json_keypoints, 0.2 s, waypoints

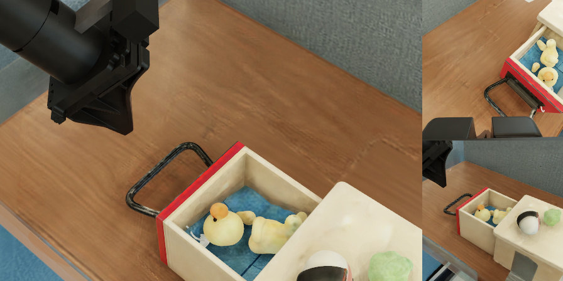R 281 150 83, 44 -47 -77, -72 -70 1, 0. Camera 23 -181 593, 47 39 -79, 64 -77 0
{"arm": {"points": [228.3, 206.2, 175.2, 288.3, 157.2, 83.1, 274.0, 143.2, 83.4]}}

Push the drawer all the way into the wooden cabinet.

{"arm": {"points": [231.3, 205.7, 143.7, 293.3, 159.3, 51.5, 279.1, 145.2, 51.1]}}
